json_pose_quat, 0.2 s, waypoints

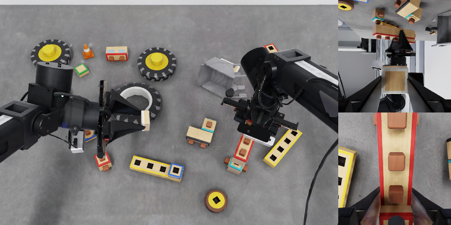R 343 -202 62, -1 0 -100, 42 91 0, 31. L 297 60 182, 10 -93 -35, 99 11 -1, 31. Camera -3 2 716, 51 0 -86, 1 -100 1
{"right": {"position": [0.343, -0.202, 0.062], "rotation": [0.003, -0.214, -0.977, 0.000], "gripper": 0.031}, "left": {"position": [0.297, 0.060, 0.182], "rotation": [0.421, 0.547, 0.613, -0.383], "gripper": 0.031}}

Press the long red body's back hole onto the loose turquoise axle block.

{"right": {"position": [0.340, -0.200, 0.061], "rotation": [0.004, -0.216, -0.976, 0.002], "gripper": 0.000}, "left": {"position": [0.297, 0.061, 0.183], "gripper": 0.000}}
